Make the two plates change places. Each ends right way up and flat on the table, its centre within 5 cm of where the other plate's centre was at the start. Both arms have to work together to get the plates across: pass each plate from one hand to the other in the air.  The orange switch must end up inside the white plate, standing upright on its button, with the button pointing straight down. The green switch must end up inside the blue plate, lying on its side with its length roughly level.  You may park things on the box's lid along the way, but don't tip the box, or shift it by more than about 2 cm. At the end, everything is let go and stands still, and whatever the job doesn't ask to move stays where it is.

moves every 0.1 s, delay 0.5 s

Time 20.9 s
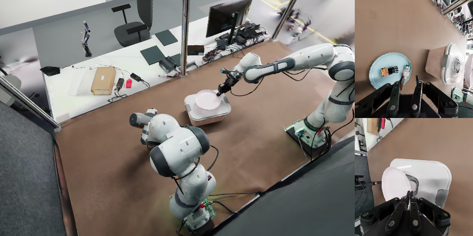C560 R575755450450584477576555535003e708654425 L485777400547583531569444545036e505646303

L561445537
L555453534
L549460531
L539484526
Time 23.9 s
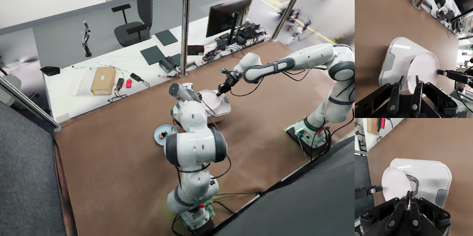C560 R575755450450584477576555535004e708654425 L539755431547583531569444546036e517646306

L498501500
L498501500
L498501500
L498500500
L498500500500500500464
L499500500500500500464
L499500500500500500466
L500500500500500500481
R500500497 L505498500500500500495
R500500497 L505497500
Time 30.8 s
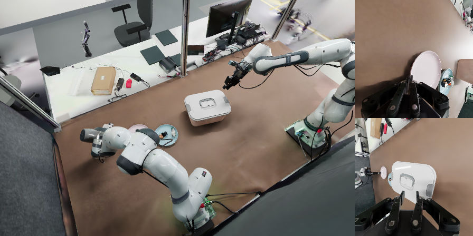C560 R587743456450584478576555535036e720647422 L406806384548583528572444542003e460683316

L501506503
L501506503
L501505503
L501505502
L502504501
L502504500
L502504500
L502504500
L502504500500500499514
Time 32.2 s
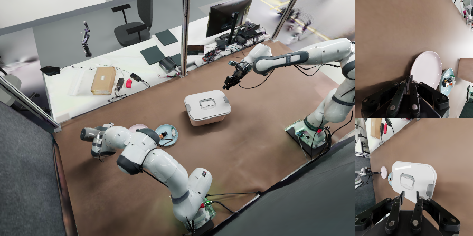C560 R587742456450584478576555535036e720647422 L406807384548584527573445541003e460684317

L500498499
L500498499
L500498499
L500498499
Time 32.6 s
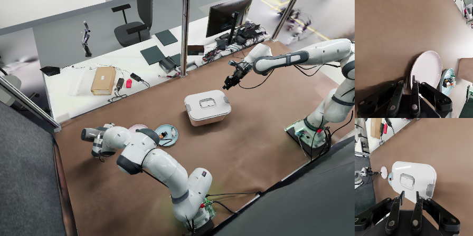C560 R587742456450584478576555535036e720647422 L407809385549583526573445541016e459684317

L501498498
L495488495
L489478492
L488468489501502501500
L490461485501504502500
L509466486504510505510
L528473489506516509510
L551481493509523512540
L567487496511527516535
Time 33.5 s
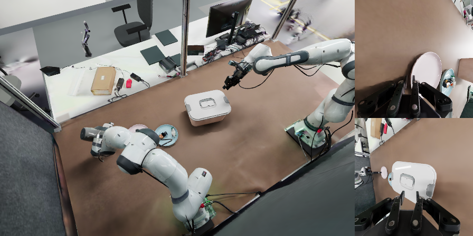C560 R587742456450584478576555535036e720647422 L405807385548584527574445540016e459684317

L577489496513530517533
L581488493514531517521
L580487489516531515509
L578487488519530514500
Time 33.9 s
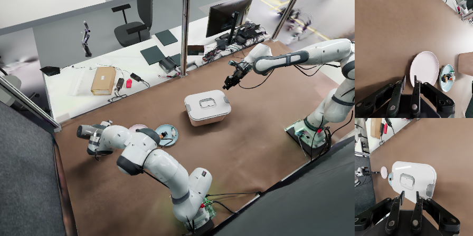C560 R587742456450584478576555535036e720647422 L404800385545585526581449528026e462680315

L576487489521529511500
L575488489522529509500
L573488489523529506500
L571488489523529505500
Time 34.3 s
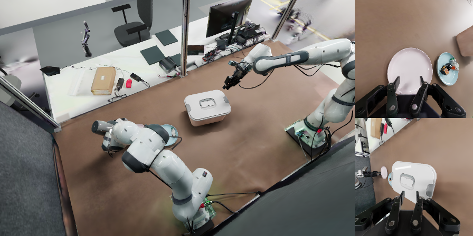C560 R587742456450584478576555535036e720647422 L422800389539589525592462494060e471669314

L566489489522527503500
L561490490521525502500
L549490490517519501500
L539490490513514500500
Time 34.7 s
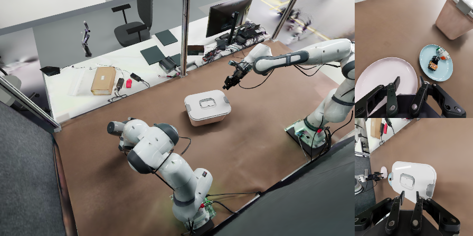C560 R587742456450584478576555535036e720647422 L444799391539587531587477455060e479660311

L524490489508507499500
L515489488504503499500
L509489488
L507489488
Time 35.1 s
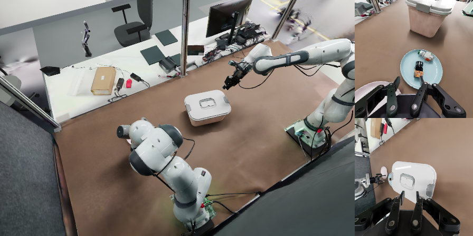C560 R587742456450584478576555535036e720647422 L463798393547580537568493427060e482657308

L507489488
L507489488
L506490489
L505492491
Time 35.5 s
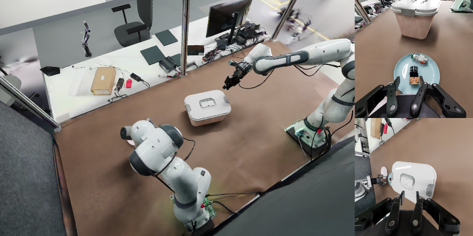C560 R587742456450584478576555535036e720647422 L469799393551578537560500420060e482657308

L503495495
L501498499
hold
L500501503
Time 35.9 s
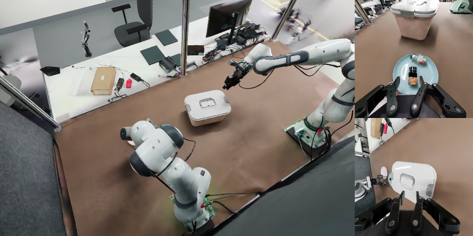C560 R587742456450584478576555535036e720647422 L470798392551577538560500420060e483656307

L500502503
L499502504
L499502504
L499502504
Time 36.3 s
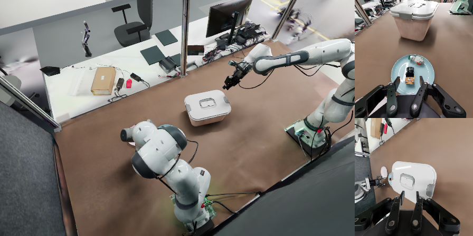C560 R587742456450584478576555535036e720647422 L471795389551577538561500420060e485654305

L499502504
L499502504
L499502504
L499502504
L499502503
L499502503
L498502503
L498502503
L498502503
L501509505
L504517507501502500500
L506525508
L508532510500503500500
L507534511
L506534513
L504531513
L504529513
L502523510
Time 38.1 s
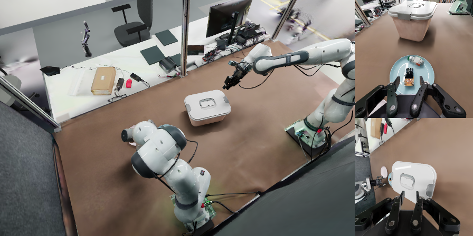C560 R587742456450584478576555535036e720647422 L472797389552577538559500420060e484655306

L500517509
L498512507
L497509506
L497509506500499502460
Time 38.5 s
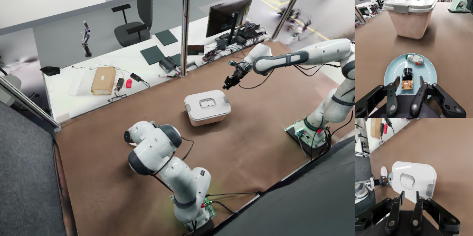C560 R587742456450584478576555535036e720647422 L475804391553576537558500419060e480658309

L498509505500500502460
L498509505500500502460
L499509504499500501460
L499509504499500501464
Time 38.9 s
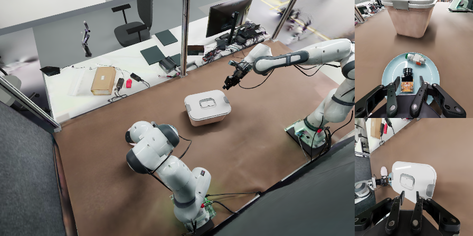C560 R586742456450584478576555535036e720647422 L476807392553576537558499419060e478660311

L499509504499500501464
L499509504499500501464
L499509504
L499509504
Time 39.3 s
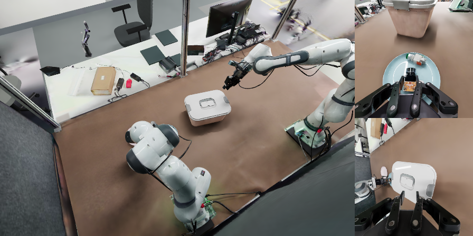C560 R586742456450584478576555535036e720647422 L476807392553576538558500419036e478660311

L499509504
L499509503
L499498502
L498487500
L495471500497498503490
L492454499495498506490
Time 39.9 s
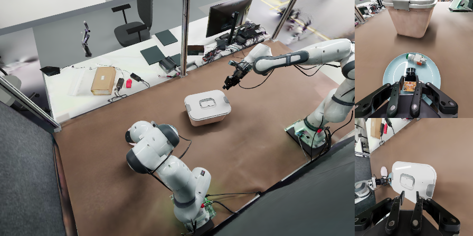C560 R586742456450584478576555535036e720647422 L476807393553576538558500419036e478661311

L484451496489496512490
L479453491484495518490
L472460487480493524490
L468467484477492528490
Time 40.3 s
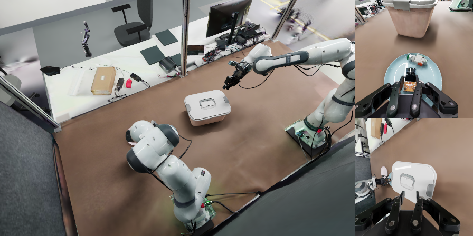C560 R586742456450584478576555535036e720647422 L475806394552576538558501419036e479660311

L465475483476491529490
L463479484475491529490
L461485485475490528490
L458488489475490528490
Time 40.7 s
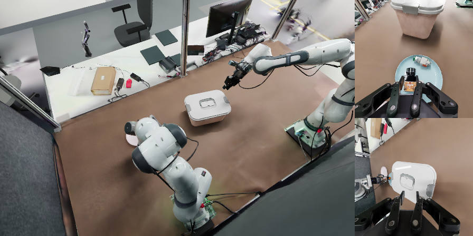C560 R586743456450584478576555535036e720647422 L470797397543584533562500421036e486655309

L457490490474490526490
L454492492473490526490
L452497494471489525490
L449502496470489525490
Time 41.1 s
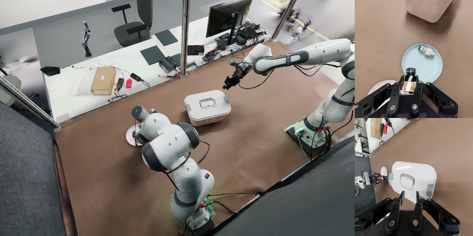C560 R586743456450584478576555535036e720647422 L460791395515598512567499426036e496651310

L448506498469489525490
L446509499469490526490
L446509499469490525490
L446508500470490525490
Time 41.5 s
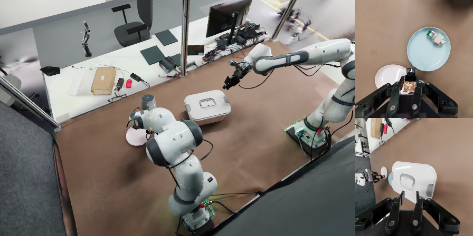C560 R586742456450584478576555535036e720647422 L451788392489598487574499433036e499653315

L451509501474492522490
L456509501479493520490
L466512501485495515490
L473512500490497512490
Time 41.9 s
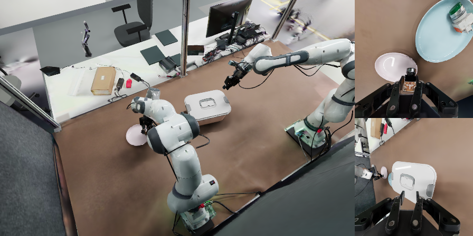C560 R586742456450584478576555535036e720647422 L441791391472586457580496440036e497664329

L478502499494498509490
L481492497496499508490
L482487496497499507490
L482487496498499507490
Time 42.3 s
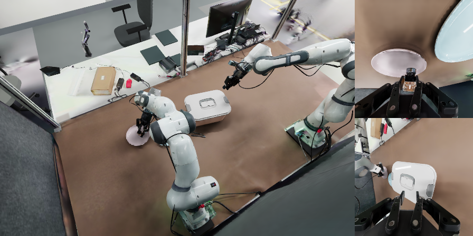C560 R586742456450584478576555535036e720647422 L432798391464568436584495447036e496681344

L483487495498499507490
L483487495498499507490
L484487495498500506490
L484487495498500506490
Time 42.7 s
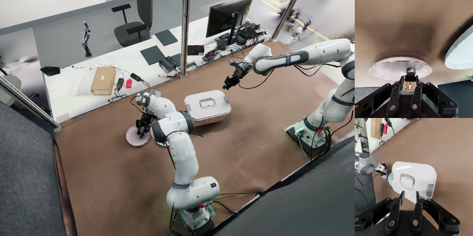C560 R586742456450584478576555535036e720647422 L430803392462563432585495448036e495690349

L484487495498500506490
L484487495498500506490
L484487495498500506490
L484487495498500506490
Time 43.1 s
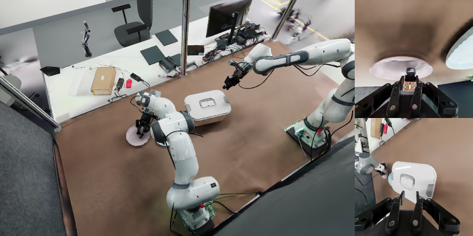C560 R586742456450584478576555535036e720647422 L430802392462563432586496448036e495690349

L487488496498499505490
L492491497498499504490
L497494498
L499496498
L500497498
L500497498
L501497498
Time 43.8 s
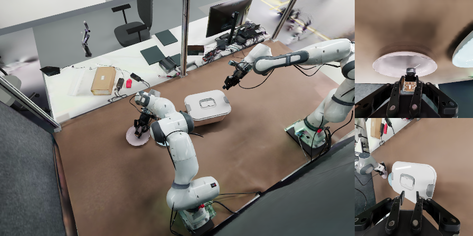C560 R586742456450584478576555535036e720647422 L426801391460561432586499448036e495690349

L501497498
L501498499
hold
hold
hold
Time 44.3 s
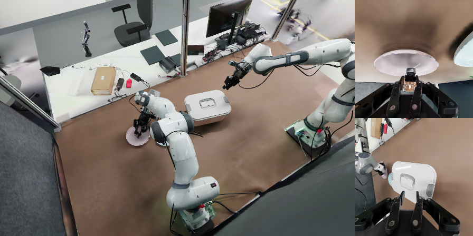C560 R586742456450584478576555535036e720647422 L426800391459561432586500449035e495690349

hold
hold
hold
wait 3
L499504500
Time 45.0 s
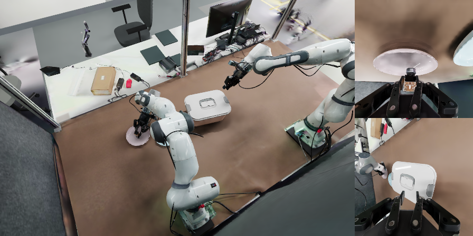C560 R586742456450584478576555535036e720647422 L426799391459560431586500449035e495690349

L499507500
L499507500
L499509500
L499510501
L499508501
L499508502
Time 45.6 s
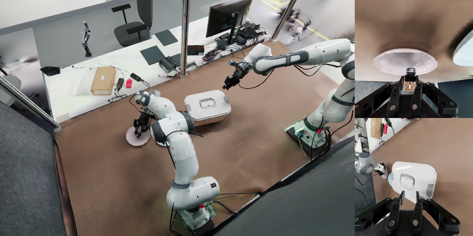C560 R586742456450584478576555535036e720647422 L426799391459560431586500449035e495690349

L499508502
L499508502
L499508502
L499510502
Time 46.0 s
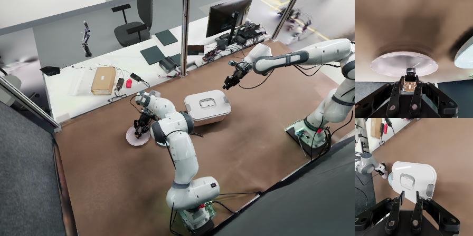C560 R586742456450584478576555535036e720647422 L426802390459559430586500449035e495692349

L499511502
L500500500500500500490
hold
hold
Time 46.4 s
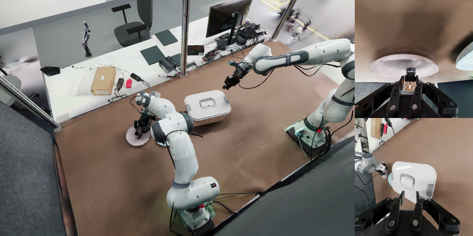C560 R586742456450583478576555535036e720647422 L426803390459559430586500449035e495693350

hold
L500500500500500500530
L500500500500500500530
L500500500500500500530
L500500500500500500522
L500501500500500500511
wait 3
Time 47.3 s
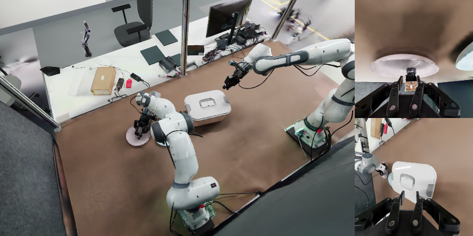C560 R586742456450583478576555535036e720647422 L426803390459558430586500449049e495693350

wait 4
L505494508
L509487515
L517477527
L524471536
L528477535503499493500
L529487529506498486500
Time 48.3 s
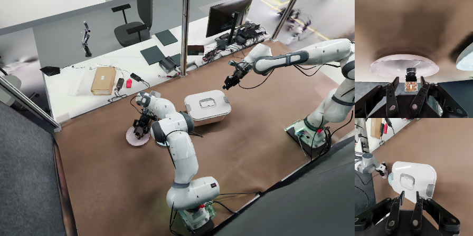C560 R586742456450583478576555535036e720647422 L426803390459558430586500449065e495693350

L529500519510496477500
L527508510513494471500
L528510505515492466500
L529509505518492463500
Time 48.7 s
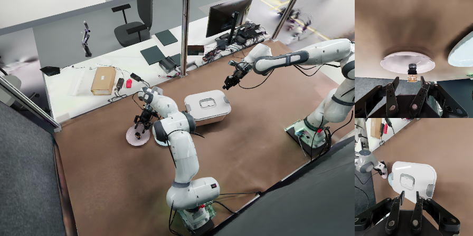C560 R586742456450583478576555535036e720647422 L430795397457557430586502449065e497694351

L531506507520492462500
L534504508521493462500
L537502507521493462500
L539502506520494463500
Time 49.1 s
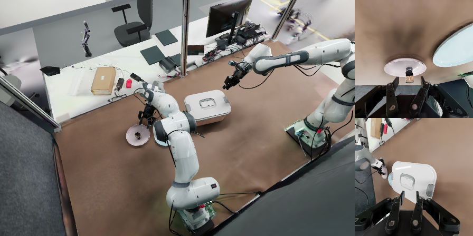C560 R586742456450583478576555535036e720647422 L438795404468567433587492451065e497694351

L538500506519494465460
L536499507518494467460
L531497507515495474460
L525496508513496479475
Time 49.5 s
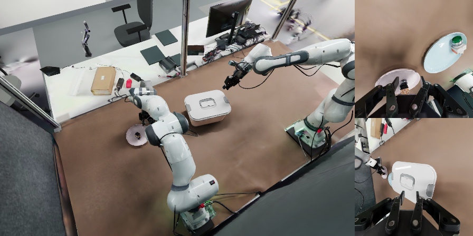C560 R586742456450583478576555535036e720647422 L444799406500583444584470455065e487691346

L519495508510497487489
L515495509508498491500
L512495508507499494500
L511495508506499495500
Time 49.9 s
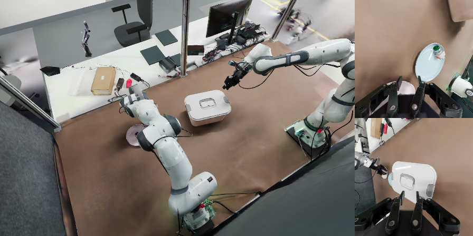C560 R586742456450583478576555535036e720647422 L453801407531585458574450454041e479690341

L510495507506499496500
L509496507506498496500
L508496507505498496500
L508495506505498496500
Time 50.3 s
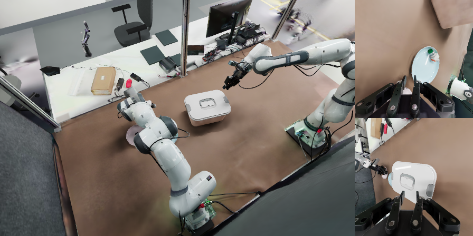C560 R586742456450583478576555535036e720647422 L456801407541583463569445453023e476689338

L508495506505498496500
L508495506505498496500
L508495506505498496500
L508495506505498496500
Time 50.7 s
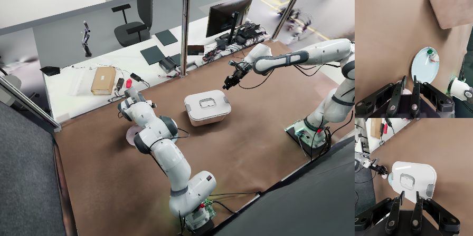C560 R586742456450583478576555535036e720647422 L456801407541583463569445453023e476689338

L506495505505499497500
L503495502503499498500
L502494499
L501494498
L502494499
L502494499
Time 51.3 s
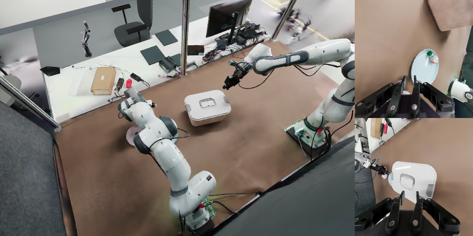C560 R586742456450583478576555535036e720647422 L458801409543583465568445452023e476689338

L502494499
L502494498
L501495498
L501495498
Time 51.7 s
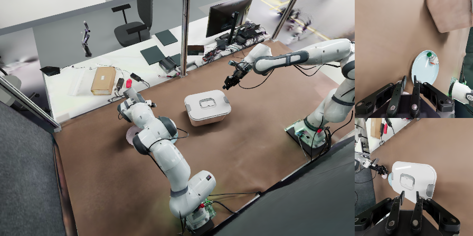C560 R586742456450583478576555535036e720647422 L458801409545583467568444452023e475689337

L501495498
L501495498
L501495498
L501496498
L500497498
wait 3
L504507498
L508512496
L510514495
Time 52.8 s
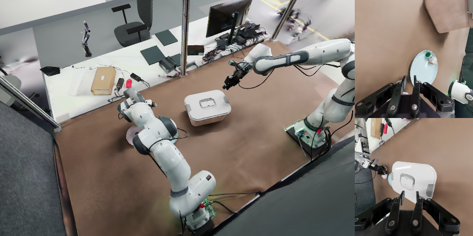C560 R586742456450583478576555535036e720647422 L458800409545583467568445452023e475688337

L510514494
L509511494
L507510495
L506509495
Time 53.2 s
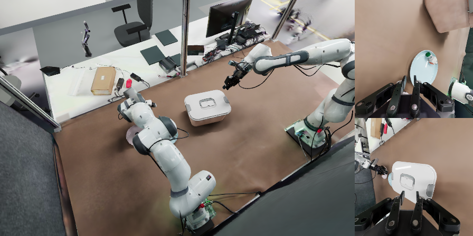C560 R586742456450583478576555535036e720647422 L459801409545583467568445452023e475688337

L506508496
L504505497
L503502499
hold
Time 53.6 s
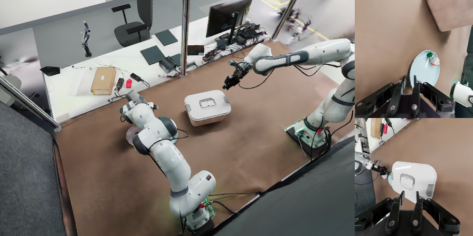C560 R586742456450583478576555535036e720647422 L461806407545583467568445452023e475687337

hold
hold
hold
hold
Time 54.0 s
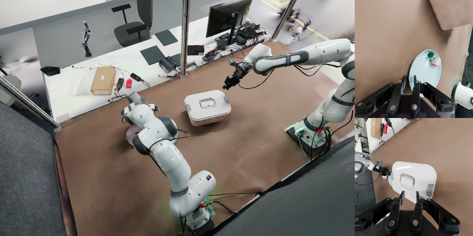C560 R586742456450583478576555535036e720647422 L463808406545583467568445452023e475687337

hold
hold
L500501500500500500476
L500501500500500500476
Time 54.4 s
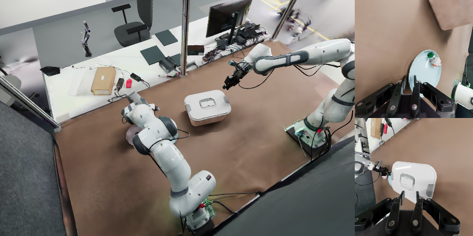C560 R586742456450583478576555535036e720647422 L463808406545583468568445452023e475687336

L500501500500500500478
L500500500500500500493
hold
hold
hold
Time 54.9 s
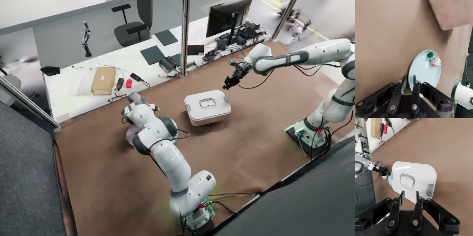C560 R586742456450583478576555535036e720647422 L463808406545583467568445452014e475687336

hold
hold
hold
hold
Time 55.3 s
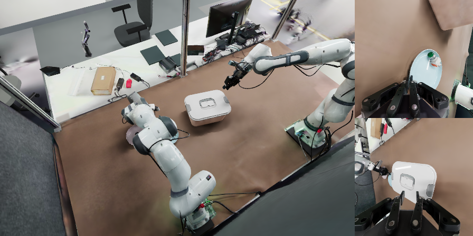C560 R586742456450583478576555535036e720647422 L463808406545583468568445452002e476686336

L499492500
L499485500
L500474500
L500464499
L501463497
L502466496
L503477495
L503488495
L503495496
L503498496
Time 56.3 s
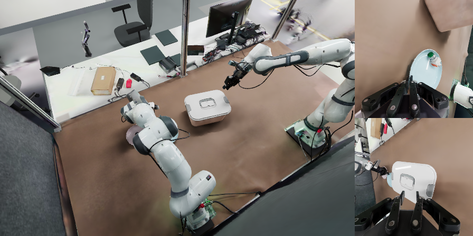C560 R586742456450583478576555535036e720647422 L463803407544584468568446451002e476684335

L503498497
L502498498
L501497498
L501497499
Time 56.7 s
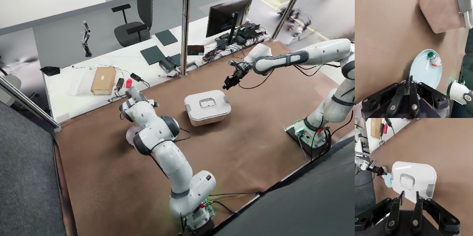C560 R586742456450583478576555535036e720647422 L462796407543584468568446450002e478680334

L501497499
L501497499
L501497499
L501497499
